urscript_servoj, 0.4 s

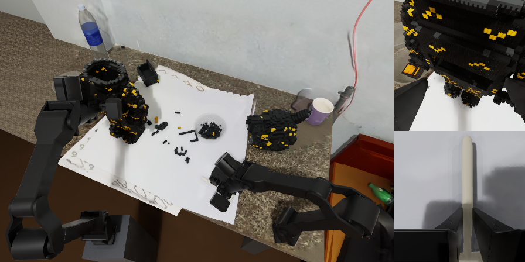R joints 50 77 32 -24 -3 -8, 161 -104 27, 19 31 -93, 85 -52 0, 8. L joints 1 70 73 -43 0 1, 355 316 290, 77 1 -64, 1 -100 -1, 86. Camera -133 -1 861, 56 -1 -83, -1 -100 1
servoj([0.8739, 1.3427, 0.5561, -0.4143, -0.0514, -0.1356]) # right
rq_move(231) # right
servoj([0.0156, 1.2173, 1.2792, -0.7510, -0.0025, 0.0176]) # left
rq_move(0) # left

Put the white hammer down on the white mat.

servoj([0.8780, 1.3669, 0.5429, -0.3820, -0.0478, -0.1279]) # right
rq_move(252) # right
